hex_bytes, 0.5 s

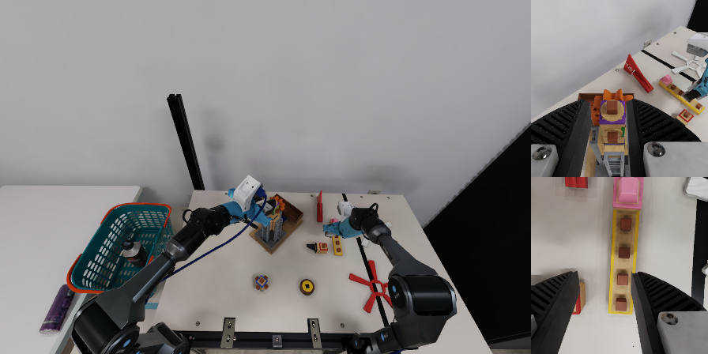R 311 777 445, -2 95 30, 100 3 -3, 47. L 22 559 446, 60 45 66, 73 1 -68, 29. Camera 853, 2 71 70, 100 -3 0

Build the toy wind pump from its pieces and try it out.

7DC87684F7C07BA8577FD8128007F880580C809B0E
